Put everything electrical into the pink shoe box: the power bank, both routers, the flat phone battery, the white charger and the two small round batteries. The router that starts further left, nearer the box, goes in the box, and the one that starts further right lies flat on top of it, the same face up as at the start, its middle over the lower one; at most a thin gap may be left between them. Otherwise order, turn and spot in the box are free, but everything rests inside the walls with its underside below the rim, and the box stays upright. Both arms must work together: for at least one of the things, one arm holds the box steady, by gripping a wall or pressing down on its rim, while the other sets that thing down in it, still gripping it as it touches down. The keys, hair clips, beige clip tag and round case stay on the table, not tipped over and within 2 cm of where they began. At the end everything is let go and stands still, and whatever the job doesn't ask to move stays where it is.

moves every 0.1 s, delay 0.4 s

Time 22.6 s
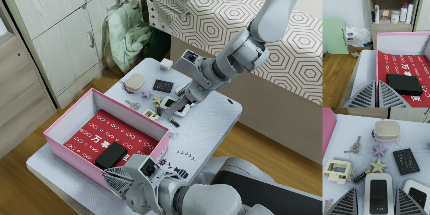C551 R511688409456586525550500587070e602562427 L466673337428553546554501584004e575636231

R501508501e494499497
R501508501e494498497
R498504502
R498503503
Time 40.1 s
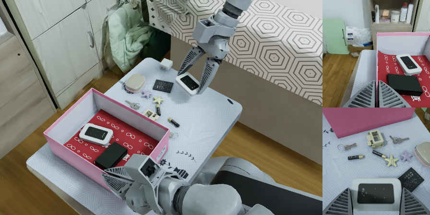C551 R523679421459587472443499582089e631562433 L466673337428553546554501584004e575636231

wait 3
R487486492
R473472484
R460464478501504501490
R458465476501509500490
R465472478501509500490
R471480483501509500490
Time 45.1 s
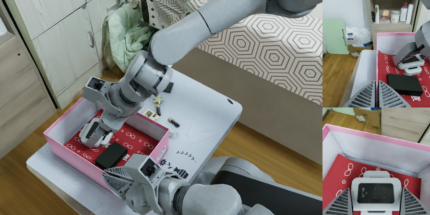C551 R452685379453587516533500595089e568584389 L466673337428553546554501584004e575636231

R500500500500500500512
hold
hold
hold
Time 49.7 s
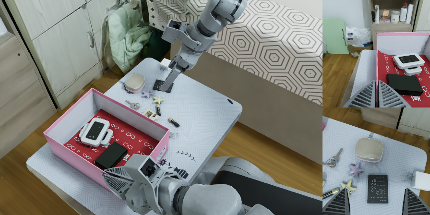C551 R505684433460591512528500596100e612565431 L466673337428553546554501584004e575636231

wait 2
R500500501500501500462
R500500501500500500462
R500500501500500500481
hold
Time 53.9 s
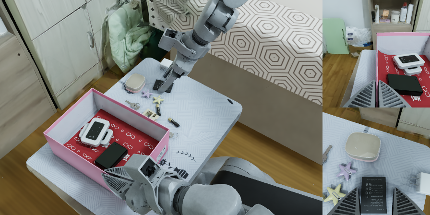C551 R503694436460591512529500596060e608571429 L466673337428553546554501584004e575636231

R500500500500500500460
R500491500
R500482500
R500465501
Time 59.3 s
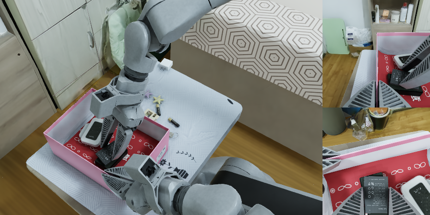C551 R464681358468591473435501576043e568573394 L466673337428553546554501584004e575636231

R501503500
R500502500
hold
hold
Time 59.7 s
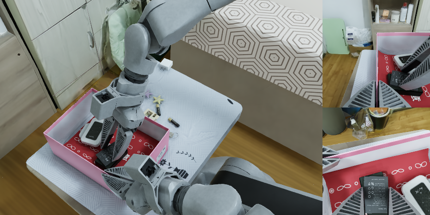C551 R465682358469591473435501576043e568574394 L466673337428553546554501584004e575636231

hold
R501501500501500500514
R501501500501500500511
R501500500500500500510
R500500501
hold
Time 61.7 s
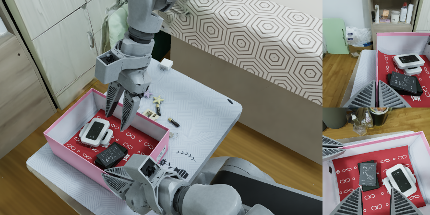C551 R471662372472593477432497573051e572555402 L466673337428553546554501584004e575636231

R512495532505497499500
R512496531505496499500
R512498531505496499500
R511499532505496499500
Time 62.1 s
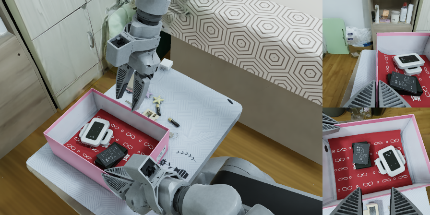C551 R477659386475595483429494571051e576550406 L466673337428553546554501584004e575636231

R512500531505496499500
R512501531505496499500
R512503530505496499500e510501510
R512505530505496500500e510502510
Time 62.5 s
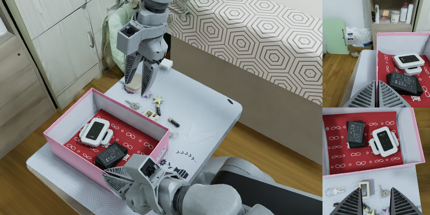C551 R482659400478597489426491566051e580547410 L466673337428553546554501584004e575636231

R514509528504497499500
R513510530504497499500
R511510530504496500500
R512511530505496500500
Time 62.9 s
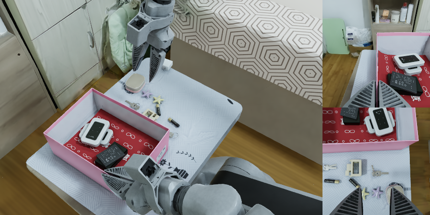C551 R488660414480598497422486561051e583546413 L466673337428553546554501584004e575636231

R512513528504497499500
R512515527504497499500
R512516529504497500500
R512517528503497500500
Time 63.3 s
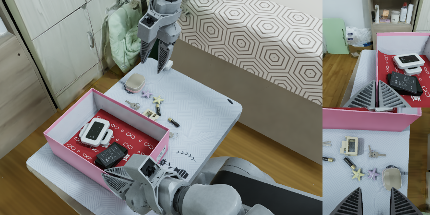C551 R493664427481598503419483556051e587547416 L466673337428553546554501584004e575636231

R512518527503497500500
R511518527503498500500
R506511515
R505510513
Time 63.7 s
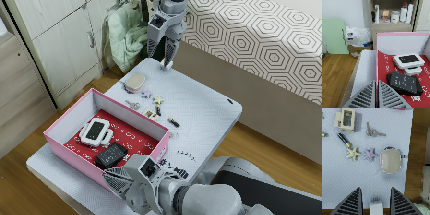C551 R498670439482598508417480551051e589549419 L466673337428553546554501584004e575636231

R506512516
R507513516
R505509510
R505508507
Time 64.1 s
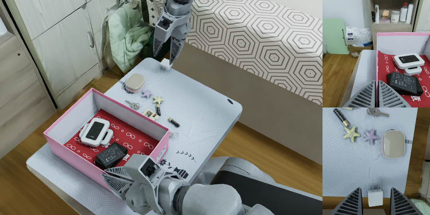C551 R502676448482598511416479549051e592553421 L466673337428553546554501584004e575636231

R504507507
R504507506
R504506505
R504506504
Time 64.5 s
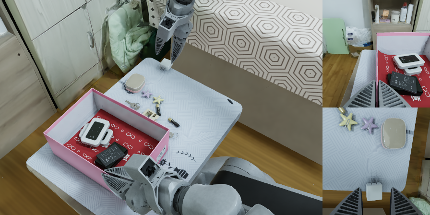C551 R504679454481598512416478549051e593556422 L466673337428553546554501584004e575636231

R503505504
R503505504
R503505504
R503504502
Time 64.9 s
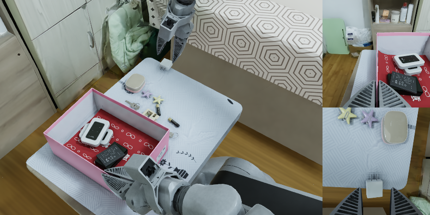C551 R505682456481598511416478549051e593559423 L466673337428553546554501584004e575636231

R502502500
hold
hold
hold
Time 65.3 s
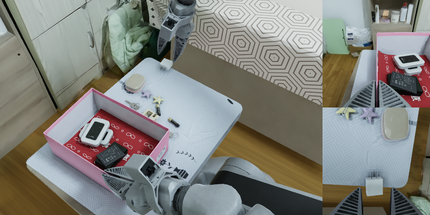C551 R506683458481598511416478549051e593560423 L466673337428553546554501584004e575636231

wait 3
R499508501500499500509
R499513502500499500509
R498514500500499500505
R497512499
R497510498
R497507497
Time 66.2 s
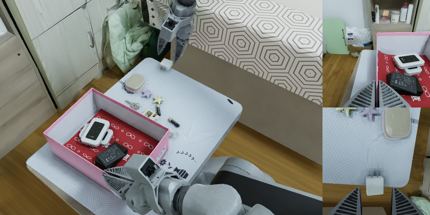C551 R506685459481598511415478549057e593562423 L466673337428553546554501584004e575636231

R496505498
R495505498
R496506498
R496506498
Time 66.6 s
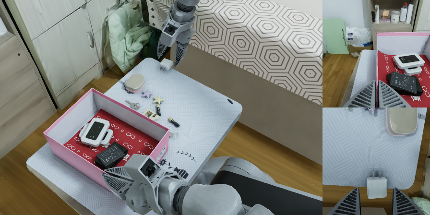C551 R507690459482598511415479548059e593566422 L466673337428553546554501584004e575636231

R496503498
R497500497
R497499497
R497499498
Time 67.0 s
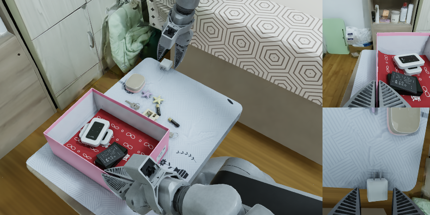C551 R506692460482598511415478548059e592569422 L466673337428553546554501584004e575636231

R497499498
R497499497
R498500498
hold
hold
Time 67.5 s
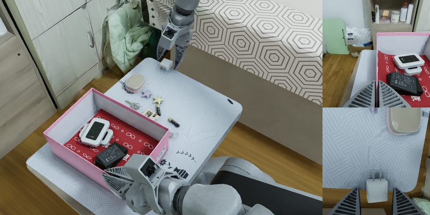C551 R506693460482598511415478548059e592570421 L466673337428553546554501584004e575636231

R500500500500500500460
R500500500500500500460
R500500500500500500460
R500500500500500500466
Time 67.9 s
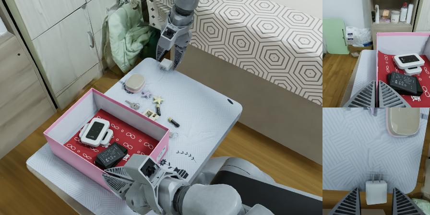C551 R505693459481598511415478548059e592570421 L466673337428553546554501584004e575636231

R500500500500500500466
R500500500500500500466
R500491500
R500482500
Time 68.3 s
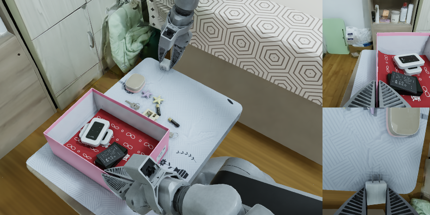C551 R505692459481598511415478548035e592569421 L466673337428553546554501584004e575636231

R500464503
R501452505
R500466506
R499486505
R502498503
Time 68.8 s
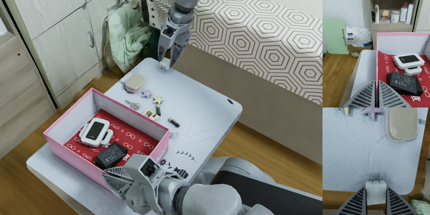C551 R505688458481598510414479547035e592566422 L466673337428553546554501584004e575636231

R502499503
R502499502
R502499502
R501499502
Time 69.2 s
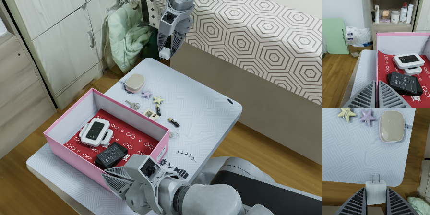C551 R505678458481598511414478547035e594558423 L466673337428553546554501584004e575636231

hold
hold
hold
R496483488
R492467476
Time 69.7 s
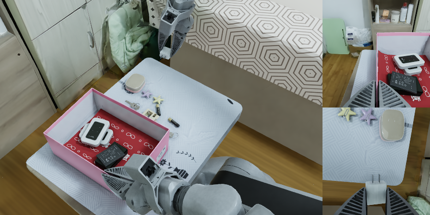C551 R505678459481598511415478547035e594557423 L466673337428553546554501584004e575636231

R487457466
R484455460
R484459457500500500490
R485463456
R487472461501500500490
R489480466
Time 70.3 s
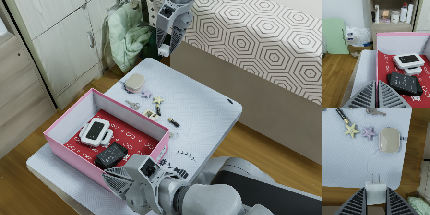C551 R503666449482598511415479548035e593547421 L466673337428553546554501584004e575636231

R489486467501500501490
R488488466500501501490
R488492466
R488496466
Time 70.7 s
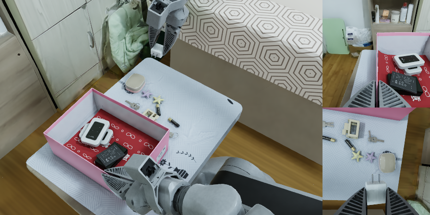C551 R498654432482598511416479549035e590537416 L466673337428553546554501584004e575636231

R488499464
R488501464501500500490
R488503464
R489504465500501500490
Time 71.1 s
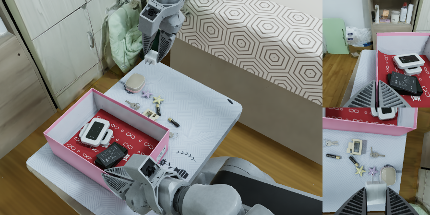C551 R493650419482598511417479551035e586533410 L466673337428553546554501584004e575636231

R489506464
R489507465
R489509464500500500490
R489511465
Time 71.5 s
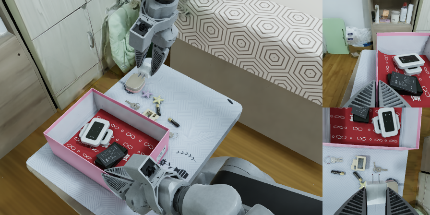C551 R489649405482598511417479552035e580533404 L466673337428553546554501584004e575636231

R490515466501501500490
R490518466
R492523469
R493528472
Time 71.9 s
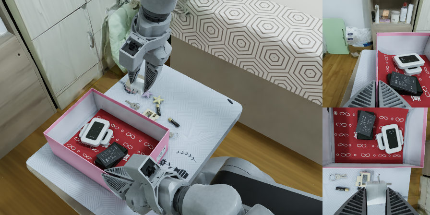C551 R485651391482598512418479553035e574536397 L466673337428553546554501584004e575636231

R495533479499500500490e489535492
R497537485e492538497
R501541496
R500538497500501499490
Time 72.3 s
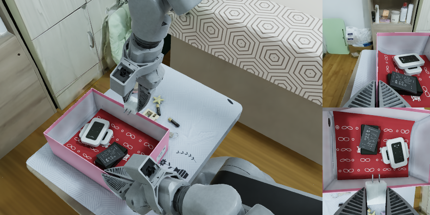C551 R481658380482597513418478553035e568544390 L466673337428553546554501584004e575636231

R500525498
R499520497
R498520499
R498520497e501523502
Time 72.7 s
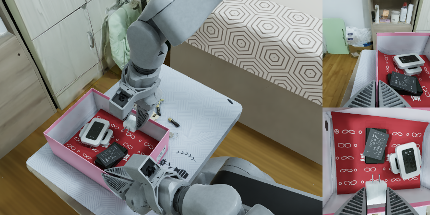C551 R480672375482598512419479555035e565555389 L466673337428553546554501584004e575636231

R498518497e502522503
R503514499
R500509499
R498508499
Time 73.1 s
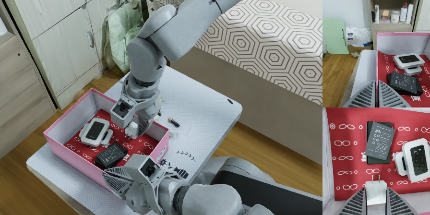C551 R480680375483598513419479555035e564562387 L466673337428553546554501584004e575636231

R498508499
R498508499
R497508499e502512502
R497508498e502513502
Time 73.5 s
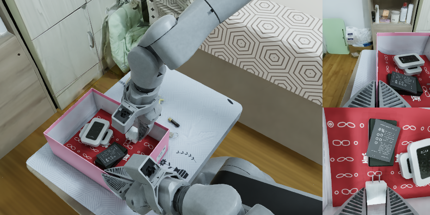C551 R480684375483598512419479555035e565568387 L466673337428553546554501584004e575636231

R502509498
R501506499
R500503498
R500502498
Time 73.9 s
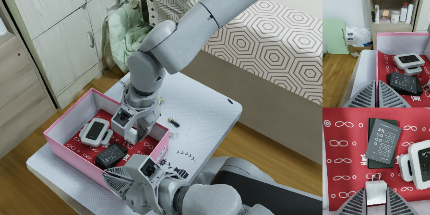C551 R479687375482598513419478554035e565571387 L466673337428553546554501584004e575636231

R500502498
R500502499
R500502499
R500502498
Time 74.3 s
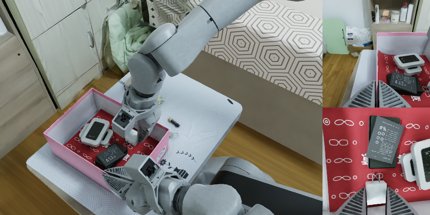C551 R480688375483598513419479555035e565572387 L466673337428553546554501584004e575636231

R500502498
R500502498
R500502498500499500514
R500502499500499500512
R500502498500500500511
R500501498
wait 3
R499489500
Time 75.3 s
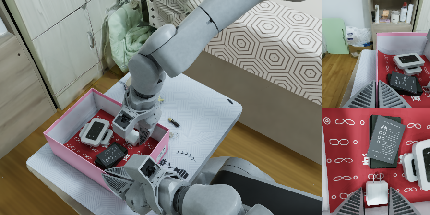C551 R480689375483598513419479555045e565572387 L466673337428553546554501584004e575636231

R499478500
R499461502
R500449502
R502442507499495499500
R504441512498489498500
R506457523499486498500
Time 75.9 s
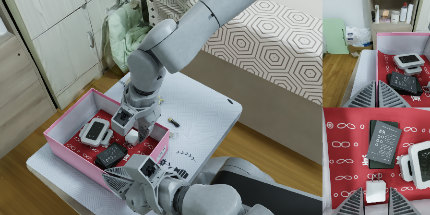C551 R480683374483598512419479554045e565568388 L466673337428553546554501584004e575636231

R510474530499486498500
R514488531498485497500
R515495531498484497500
R515506529498484496500
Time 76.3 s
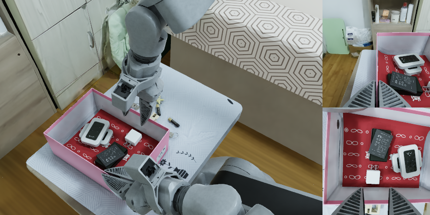C551 R482663377485598509413483546045e568553394 L466673337428553546554501584004e575636231

R515513527498484495500
R513521523498484495500
R513526520498484495500
R512530517499485496500
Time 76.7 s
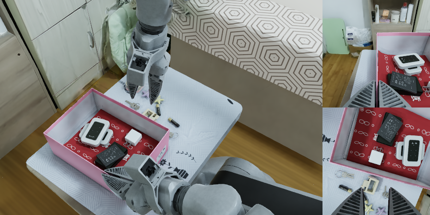C551 R488660389488599505404488526045e575547403 L466673337428553546554501584004e575636231

R511530515499487496500
R509520508499492497500
R507517506500494498500
R506518507500494498500
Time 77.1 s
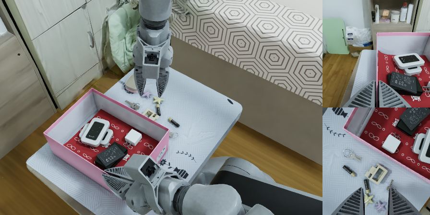C551 R493668399494600502400494503045e577553408 L466673337428553546554501584004e575636231

R506518507500494498500
R506515505500495498500
R505512504499497498500
R504511504
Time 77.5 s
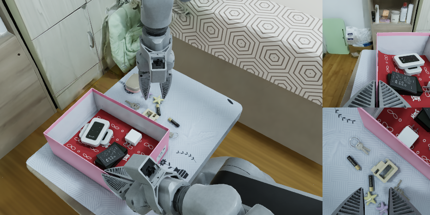C551 R495676403497600501400497491045e577560409 L466673337428553546554501584004e575636231

R504509503
R504508502
R502507503
R501506503
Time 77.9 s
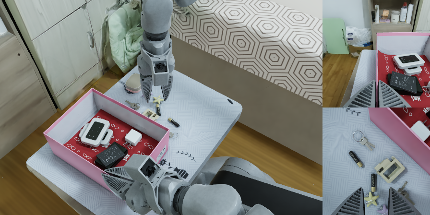C551 R497682405499600500401499486045e577565408 L466673337428553546554501584004e575636231

R502506502
R502505502
R501503501
R501502501
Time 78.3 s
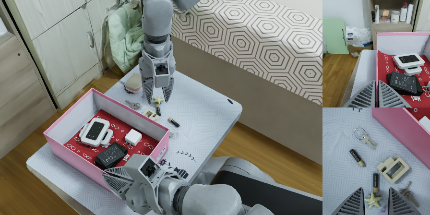C551 R498684406500600500401500486045e577567408 L466673337428553546554501584004e575636231

hold
hold
R501501501500500500479
R501501501500500500479
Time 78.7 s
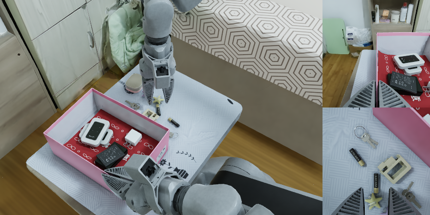C551 R498686407500600500401500486045e577568408 L466673337428553546554501584004e575636231

R500500500500500500492
hold
hold
hold
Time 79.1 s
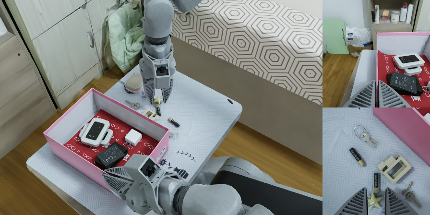C551 R498686407500600500401500486027e577568408 L466673337428553546554501584004e575636231

hold
R500507499
R501513499
R501514499500499500500
R500511499
R500509500
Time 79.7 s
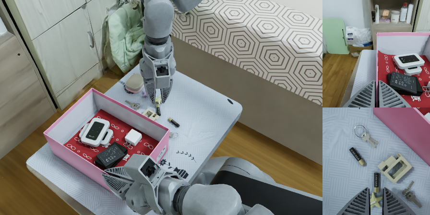C551 R498686407500600500401500486023e577568408 L466673337428553546554501584004e575636231

R500508501
R500507501
R499506500
R499506500
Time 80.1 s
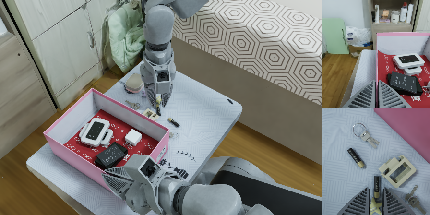C551 R498691406500600500401500486023e577572408 L466673337428553546554501584004e575636231

R500506500
R500504501
R499501501
hold
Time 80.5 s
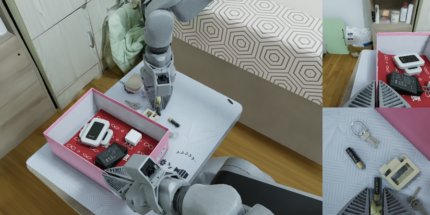C551 R498693407500600500401500486023e577574407 L466673337428553546554501584004e575636231

hold
hold
R500500501501500500477
R500500500501500500477
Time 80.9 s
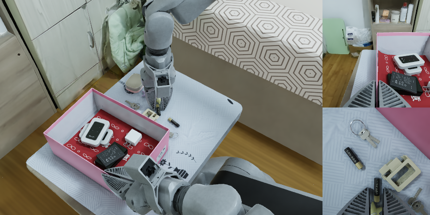C551 R498695407499600500401499486023e576575407 L466673337428553546554501584004e575636231

R500500501500500500492
R500500501500500501492
R500500501500500501492
R500491500
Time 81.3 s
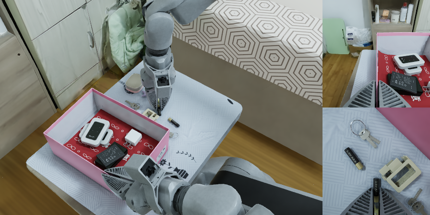C551 R498695406500600500401500485008e576575407 L466673337428553546554501584004e575636231

R500482500
R499464502
R499452502
R497466502
